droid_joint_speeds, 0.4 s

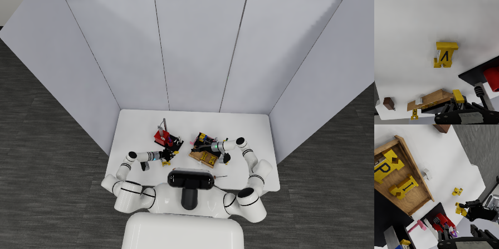R joints 41 100 -119 -41 118 59 129, 388 -22 156, 10 81 -58, -61 51 61, 50. L joints -18 -101 109 55 -103 -48 -79, 368 130 82, 36 -69 -63, 91 41 7, 14. Camera -151 -2 1458, 48 3 -88, 7 -100 0

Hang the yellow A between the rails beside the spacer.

[0.00, 0.00, 0.00, 0.00, 0.00, 0.00, 0.00, 0.19, 0.65, -0.72, 0.06, 0.56, 0.30, 0.83, 0.16, 1.00]
